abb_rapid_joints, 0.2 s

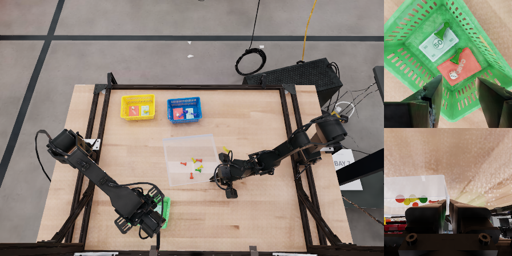R joints 16 102 31 31 5 8, -96 -73 32, -12 77 -63, -99 -13 2, 2. L joints -39 110 84 -64 0 8, -224 187 92, 1 1 -100, -68 73 0, 28. Camera -315 5 1036, 41 1 -91, 1 -100 -1
T_ROB_R: MoveAbsJ [16.5,101.9,31.4,31.0,5.3,7.8], vmax, fine, tool0;
T_ROB_R: g_MoveTo 2.4;
T_ROB_L: MoveAbsJ [-38.9,109.8,83.9,-64.3,0.1,7.7], vmax, fine, tool0;
T_ROB_L: g_MoveTo 28.3;

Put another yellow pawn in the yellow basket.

T_ROB_R: g_MoveTo 0.0;
T_ROB_L: MoveAbsJ [-34.9,112.1,86.6,-64.7,0.1,11.1], vmax, fine, tool0;
T_ROB_L: g_MoveTo 29.2;
